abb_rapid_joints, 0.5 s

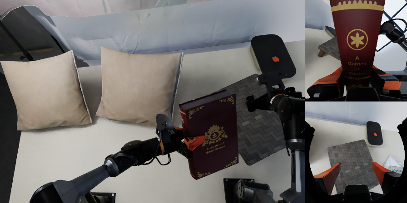R joints -8 70 -64 0 56 -20, 298 -374 270, 53 -14 -83, 4 -98 19, 100. L joints -51 86 -50 44 -34 -79, 183 -110 284, 24 -95 -19, -69 -31 65, 51. Camera 3 6 965, 42 2 -91, -9 -99 -7
T_ROB_R: MoveAbsJ [-7.6,69.7,-63.9,-0.2,55.9,-19.6], vmax, fine, tool0;
T_ROB_R: g_MoveTo 99.6;
T_ROB_L: MoveAbsJ [-51.4,85.6,-49.5,43.8,-33.9,-78.8], vmax, fine, tool0;
T_ROB_L: g_MoveTo 51.3;

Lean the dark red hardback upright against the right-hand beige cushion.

T_ROB_R: MoveAbsJ [-2.0,64.6,-61.3,5.7,53.8,-41.6], vmax, fine, tool0;
T_ROB_R: g_MoveTo 99.8;
T_ROB_L: MoveAbsJ [-50.9,75.7,-39.4,50.7,-29.3,-59.6], vmax, fine, tool0;
T_ROB_L: g_MoveTo 10.5;
